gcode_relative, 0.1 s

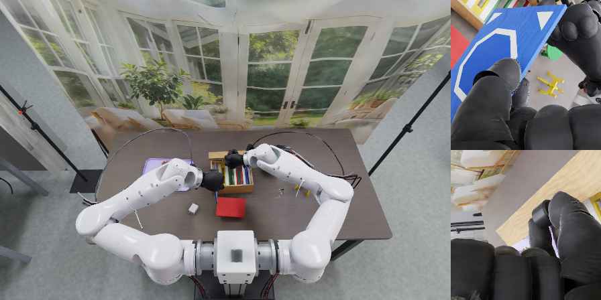R 540 6 267, 54 3 -84, 5 -100 -1, 13, tips 16 -130 191, 16 -157 188, -2 -123 118, 10 -123 107, 24 -120 99. L 357 78 351, 41 4 -91, 6 -100 -2, 1, tips -9 134 190, -14 145 187, -28 122 116, -12 121 111, 6 120 103. Camera -180 16 1365, 57 1 -82, -1 -100 -2

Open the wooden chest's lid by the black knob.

T1 G91 G1 X18.6 Y0.5 Z4.5 A0.0 B0.0 C0.0 S3.3
T2 G91 G1 X0.0 Y0.0 Z0.0 A0.0 B0.0 C0.0 S0.0
